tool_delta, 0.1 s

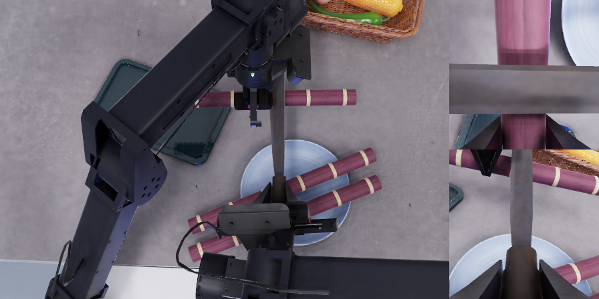R 33 697 203, 13 46 88, 97 -24 -2, 26. L -4 730 377, -1 100 -1, -1 -1 -100, 28. Camera 852, -7 93 36, 100 7 0

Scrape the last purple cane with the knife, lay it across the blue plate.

R479485511501501498474 L500499500500500500472
